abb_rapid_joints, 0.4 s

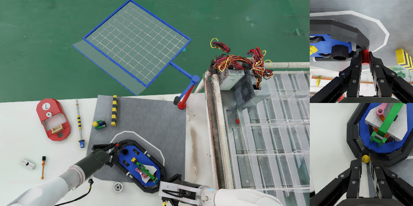R joints 99 -55 -106 72 -71 -40 33, 389 -44 51, 6 50 -87, 99 -14 -1, 13. L joints -83 53 87 -63 82 20 125, 552 165 48, 51 -41 -76, 62 79 0, 13. Camera 447 23 918, 34 -3 -94, 3 -100 4
T_ROB_R: MoveAbsJ [98.5,-54.7,-105.7,72.1,-71.4,-39.7,33.2], vmax, fine, tool0;
T_ROB_R: g_MoveTo 13.0;
T_ROB_L: MoveAbsJ [-83.3,53.3,87.0,-63.1,82.2,20.2,124.6], vmax, fine, tool0;
T_ROB_L: g_MoveTo 12.9;

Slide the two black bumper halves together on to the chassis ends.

T_ROB_R: MoveAbsJ [98.6,-56.6,-105.8,70.6,-71.5,-39.6,33.7], vmax, fine, tool0;
T_ROB_R: g_MoveTo 0.0;
T_ROB_L: MoveAbsJ [-84.3,52.7,91.6,-67.2,89.6,16.5,114.8], vmax, fine, tool0;
T_ROB_L: g_MoveTo 0.0;
